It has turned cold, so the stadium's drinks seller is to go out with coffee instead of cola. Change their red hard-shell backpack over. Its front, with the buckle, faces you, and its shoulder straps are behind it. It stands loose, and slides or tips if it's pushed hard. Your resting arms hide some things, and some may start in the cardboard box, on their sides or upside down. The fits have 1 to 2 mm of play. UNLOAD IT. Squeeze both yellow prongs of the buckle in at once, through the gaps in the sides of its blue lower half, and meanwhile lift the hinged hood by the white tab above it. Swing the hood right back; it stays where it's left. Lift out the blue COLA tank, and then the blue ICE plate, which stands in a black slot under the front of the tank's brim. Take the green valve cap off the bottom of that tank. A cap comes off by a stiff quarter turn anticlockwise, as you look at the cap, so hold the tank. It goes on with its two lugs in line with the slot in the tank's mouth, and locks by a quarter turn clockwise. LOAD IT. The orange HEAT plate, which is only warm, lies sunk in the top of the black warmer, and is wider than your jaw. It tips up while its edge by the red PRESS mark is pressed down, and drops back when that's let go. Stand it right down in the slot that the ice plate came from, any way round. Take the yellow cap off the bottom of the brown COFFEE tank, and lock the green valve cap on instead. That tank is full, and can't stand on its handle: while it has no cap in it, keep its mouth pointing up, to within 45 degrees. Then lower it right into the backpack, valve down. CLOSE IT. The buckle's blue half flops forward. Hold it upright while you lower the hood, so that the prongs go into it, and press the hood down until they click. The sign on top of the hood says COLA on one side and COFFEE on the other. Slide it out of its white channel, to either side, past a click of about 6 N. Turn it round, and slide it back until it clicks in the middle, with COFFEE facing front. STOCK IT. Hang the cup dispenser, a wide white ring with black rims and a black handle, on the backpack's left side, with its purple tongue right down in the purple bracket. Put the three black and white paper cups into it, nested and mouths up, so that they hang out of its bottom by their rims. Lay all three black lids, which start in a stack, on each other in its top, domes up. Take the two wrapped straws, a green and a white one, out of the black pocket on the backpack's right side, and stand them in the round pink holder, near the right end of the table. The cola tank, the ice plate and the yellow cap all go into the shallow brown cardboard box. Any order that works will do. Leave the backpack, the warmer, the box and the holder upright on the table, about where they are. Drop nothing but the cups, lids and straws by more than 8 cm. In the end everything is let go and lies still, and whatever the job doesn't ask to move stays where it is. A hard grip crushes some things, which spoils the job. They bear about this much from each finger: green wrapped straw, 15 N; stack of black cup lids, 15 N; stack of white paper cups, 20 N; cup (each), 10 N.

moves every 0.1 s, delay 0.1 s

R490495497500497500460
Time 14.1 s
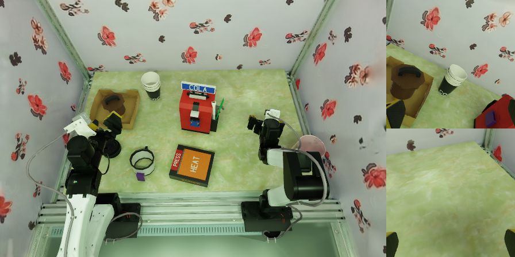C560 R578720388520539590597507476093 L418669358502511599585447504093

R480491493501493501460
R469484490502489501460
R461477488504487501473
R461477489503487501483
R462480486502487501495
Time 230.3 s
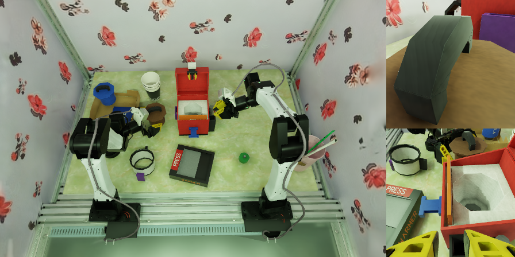C560 R518701383411546496499506600021 L453726395580518558558500419093

R500502500 L502502505
R501502500 L501501503
R501502500
R500502500
hold
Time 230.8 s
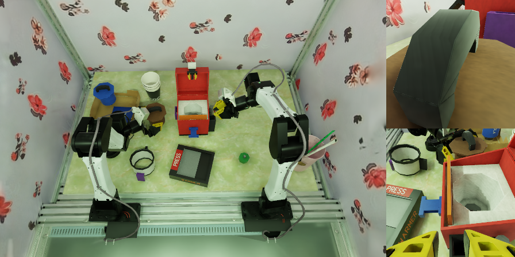C560 R518701383411546496499506600021 L453726396579517558559501419093

hold
R501502500
R501502500
hold
hold
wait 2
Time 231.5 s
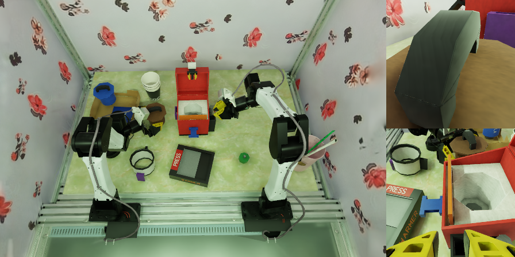C560 R519701383411546496499507600021 L453726396579517558559501419093

hold
L500500499499501500460
L500500500499501500460
L500501499499501500460
L500500500500500500460
L500500499500500500460
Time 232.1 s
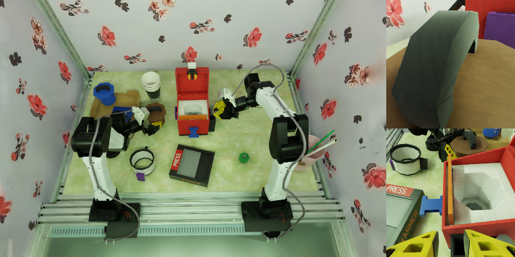C560 R519701383411546496499507600021 L453726396580517558559501419078

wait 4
R497496496497502496500 L500492499
R493492491495503492500 L500483499
R488486484492506487540 L500468499499500500490
R484477477490509484540 L500454499499500499490
R488473479492509486529 L500453500
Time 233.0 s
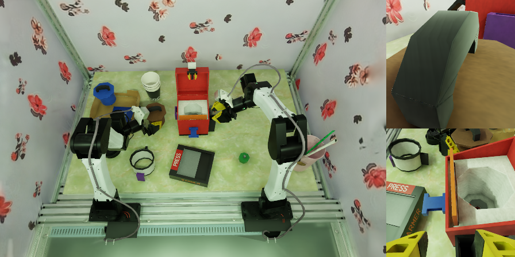C560 R515702380416555494501512599060 L453724395579520557559496419078

R490469476491513485510 L501449498498498497490
R491472474488516483505 L502450495492497494490
R489471469487519481500 L503456491486496492490
R487468465488520480500 L505461490484496492490
R490467465490523481500 L505471490482496492490
